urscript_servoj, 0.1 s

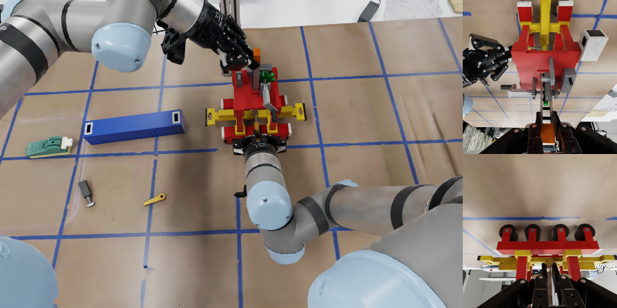R joints 116 -57 126 -210 -110 -164, 548 -62 96, 80 1 -60, -1 100 0, 11. L joints -100 -116 -79 -67 49 -103, 631 -51 286, -2 -67 -74, 100 0 -3, 21. Camera 178 -25 797, 41 4 -91, -2 -100 -6
servoj([2.0223, -0.9874, 2.2033, -3.6716, -1.9133, -2.8700]) # right
rq_move(222) # right
servoj([-1.7480, -2.0330, -1.3772, -1.1702, 0.8483, -1.8035]) # left
rq_move(195) # left

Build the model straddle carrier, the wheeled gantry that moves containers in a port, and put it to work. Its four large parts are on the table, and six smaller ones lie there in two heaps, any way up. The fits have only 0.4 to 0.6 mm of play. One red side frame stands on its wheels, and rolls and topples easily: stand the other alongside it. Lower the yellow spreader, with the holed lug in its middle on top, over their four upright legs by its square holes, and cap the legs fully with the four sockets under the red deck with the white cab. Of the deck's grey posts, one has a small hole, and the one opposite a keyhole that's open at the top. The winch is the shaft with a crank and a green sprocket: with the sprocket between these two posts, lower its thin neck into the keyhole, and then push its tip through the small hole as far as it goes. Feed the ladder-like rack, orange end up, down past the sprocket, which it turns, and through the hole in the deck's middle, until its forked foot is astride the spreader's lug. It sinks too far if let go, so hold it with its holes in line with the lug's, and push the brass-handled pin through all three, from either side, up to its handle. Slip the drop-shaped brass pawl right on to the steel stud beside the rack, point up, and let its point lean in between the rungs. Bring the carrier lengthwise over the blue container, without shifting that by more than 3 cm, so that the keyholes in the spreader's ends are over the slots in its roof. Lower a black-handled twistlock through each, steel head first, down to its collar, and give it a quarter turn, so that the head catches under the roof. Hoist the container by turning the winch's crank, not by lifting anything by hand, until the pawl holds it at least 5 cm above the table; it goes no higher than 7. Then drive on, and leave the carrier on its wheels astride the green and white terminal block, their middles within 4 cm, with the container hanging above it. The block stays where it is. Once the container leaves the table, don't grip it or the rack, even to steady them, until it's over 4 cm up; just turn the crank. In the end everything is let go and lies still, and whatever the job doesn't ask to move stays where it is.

servoj([2.0217, -0.9808, 2.1976, -3.6779, -1.9158, -2.8725]) # right
rq_move(255) # right
rq_move(255) # left
